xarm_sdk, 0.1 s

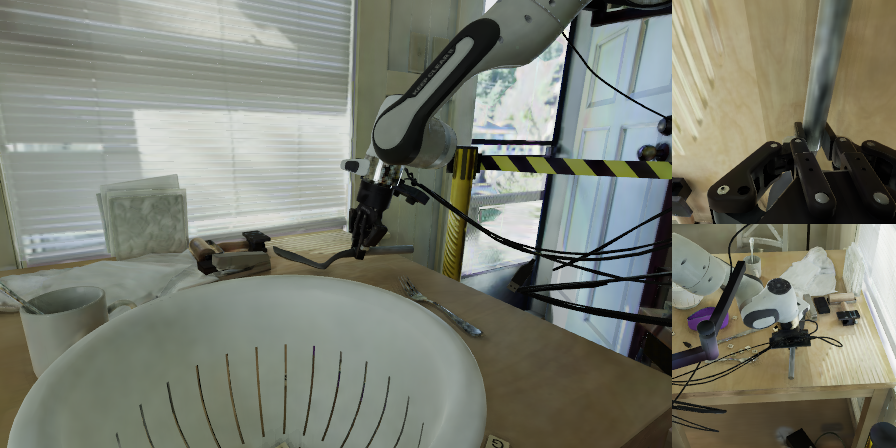R 648 -319 44, 25 2 -97, -61 78 -14, 22. Camera 514 451 293, 23 -95 -23, -97 -24 1
arm.set_servo_cartesian([647.7, -319.3, 44.3, -171.6, 12.2, -140.1])
arm.set_gripper_position(210)

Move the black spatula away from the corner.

arm.set_servo_cartesian([659.7, -318.7, 37.4, -170.7, 14.0, -138.9])
arm.set_gripper_position(0)
